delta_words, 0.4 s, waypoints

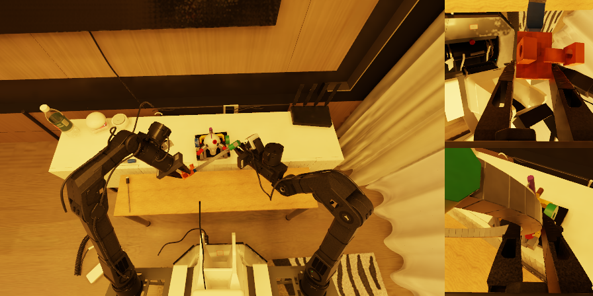R 52 738 379, -61 31 72, 79 17 59, 17. L -137 735 264, 59 80 -14, 79 -53 30, 29. Camera 982, 0 89 45, 100 0 0

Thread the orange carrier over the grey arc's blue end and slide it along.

R right 0 tipaway 0 close 17 L right 2 down 4 tipaway 0 close 29
